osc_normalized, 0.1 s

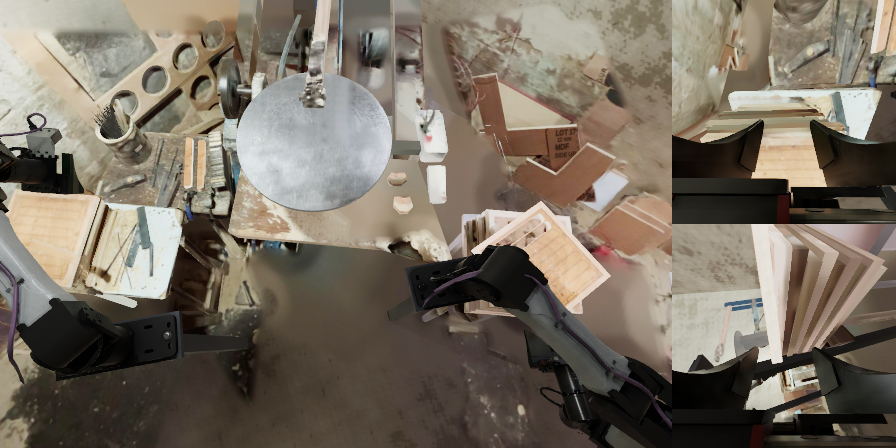R -121 -525 -217, 94 -16 -29, -29 4 -96, 85. L 451 571 -238, 35 -12 -93, -28 -96 2, 72. Camera -64 -56 702, 29 -6 -96, -18 -98 0

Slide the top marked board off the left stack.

[-0.036, -0.022, 0.067, 0.006, 0.086, 0.065, -0.96, -0.047, 0.006, 0.001, -0.005, -0.003, -0.010, -0.63]
